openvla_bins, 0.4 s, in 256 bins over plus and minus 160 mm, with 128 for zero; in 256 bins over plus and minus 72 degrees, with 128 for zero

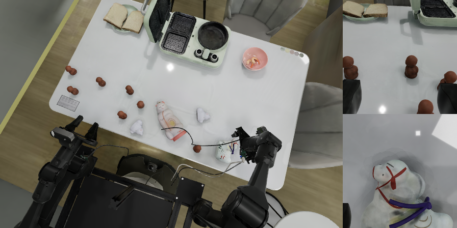R 312 145 849, -13 21 97, 40 91 -14, 83. L -340 34 752, 35 -80 49, 93 36 -8, 56. Camera 944, 0 -21 -98

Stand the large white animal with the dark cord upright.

128 128 128 128 128 128 255 128 128 128 128 128 128 172
